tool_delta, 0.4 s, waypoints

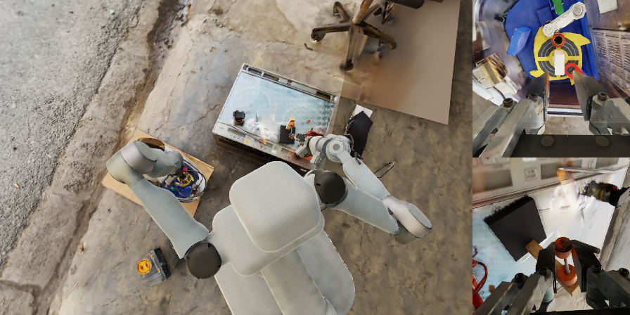R 277 1217 450, -47 73 50, -73 -64 24, 17. L -294 1364 272, 0 100 0, -73 0 69, 26. Camera 1531, 0 96 27, 100 0 0

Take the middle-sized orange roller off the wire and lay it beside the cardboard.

R503502495506515511496 L500500500500500500501
